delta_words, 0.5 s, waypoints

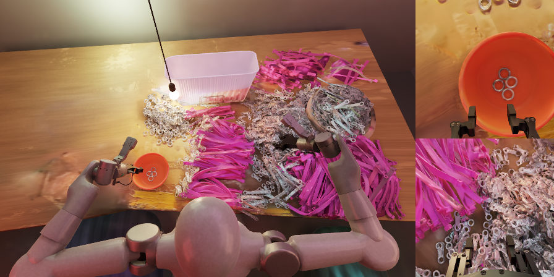R 328 965 394, -40 82 40, 71 0 71, 42. L -356 1041 289, 11 93 34, 95 0 -30, 41. Camera 1198, -1 92 39, 100 1 0

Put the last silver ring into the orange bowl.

done
